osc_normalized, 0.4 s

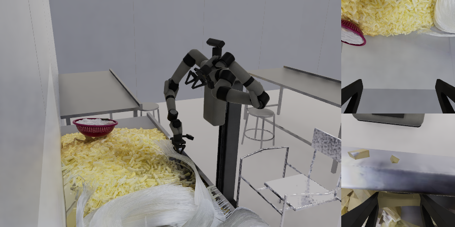R 276 81 28, -1 1 -100, -12 99 1, 49. L 274 252 522, 77 0 -64, -1 100 -1, 89. Camera 899 1707 932, -31 -89 -34, -94 33 0

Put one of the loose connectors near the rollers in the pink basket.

[-0.006, -0.016, 0.607, -0.008, 0.001, -0.008, 0.16, 0.000, 0.000, 0.000, 0.000, 0.000, 0.000, -0.98]
